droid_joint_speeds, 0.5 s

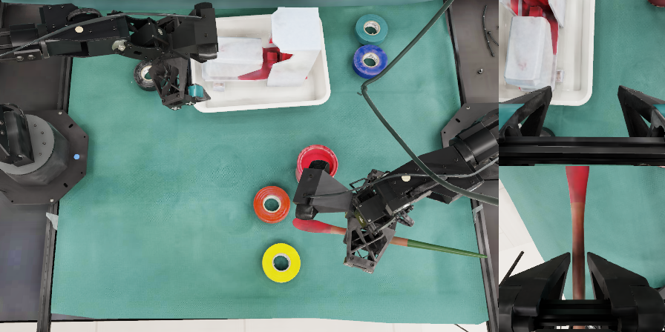R joints 28 2 9 5 77 47, -193 -155 183, -9 -3 -100, 94 -35 -8, 13. L joints 15 -16 30 -3 46 13, 91 113 191, 9 -49 -87, -99 -9 -6, 70. Camera -310 29 996, 28 0 -96, -1 -100 -1

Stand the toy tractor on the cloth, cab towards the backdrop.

[0.30, 0.03, 0.23, -0.38, -0.46, 0.26, 1.00, 0.23, 0.54, -0.51, -0.09, 0.31, 0.29, 0.00]
